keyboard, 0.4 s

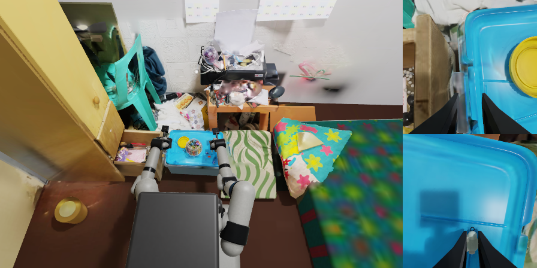R 99 1307 753, -8 87 49, 99 -1 16, 12. L -233 1256 745, 7 83 56, 99 1 -13, 24. Camera 1327, 0 84 54, 100 0 0

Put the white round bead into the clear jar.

R> a42 r69 s4 k1 q22 l1 x6
